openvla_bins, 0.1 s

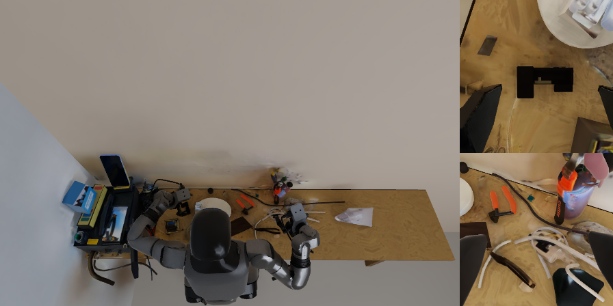R 225 246 1074, -37 -32 87, 91 -31 27, 82. L -216 246 1229, 40 37 84, 35 78 -51, 81. Camera 1224, -1 -54 -84

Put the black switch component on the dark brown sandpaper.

128 128 128 128 128 128 255 128 128 128 128 128 128 254
